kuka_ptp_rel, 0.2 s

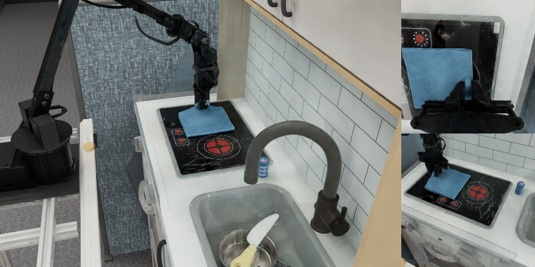R joints 25 26 8 5 52 18, 331 157 94, 2 2 -100, -5 100 1, 9. Camera 146 -660 553, 18 82 -54, 98 -22 0

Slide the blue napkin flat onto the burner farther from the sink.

PTP_REL {A1 0.94, A2 1.28, A3 -1.69, A4 -0.03, A5 0.53, A6 0.87}
GRIP(0.0)
